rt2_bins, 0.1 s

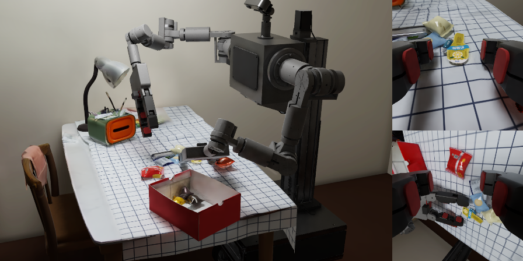R 486 -111 163, -2 59 -81, 2 -81 -59, 106. L 293 -50 26, -15 -87 -47, -98 18 -4, 106. Camera 943 1740 851, -32 -88 -34, -94 34 0

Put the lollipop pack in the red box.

0 128 128 128 128 128 128 0 128 129 127 128 128 128 0
